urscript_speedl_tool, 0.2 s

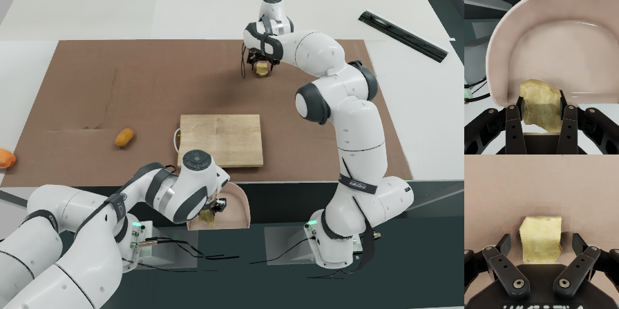R 163 908 894, 1 100 0, 100 -1 -5, 88. L -70 885 195, 1 99 -15, 100 0 2, 47. Camera 920, 2 90 43, 100 -2 0

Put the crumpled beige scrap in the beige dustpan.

speedl(in_tool([0.000, 0.000, 0.000, 0.00, 0.00, 0.00]), a=5) # right
rq_move(0) # right
speedl(in_tool([0.004, 0.001, 0.021, 0.00, 0.01, -0.01]), a=5) # left
rq_move(232) # left
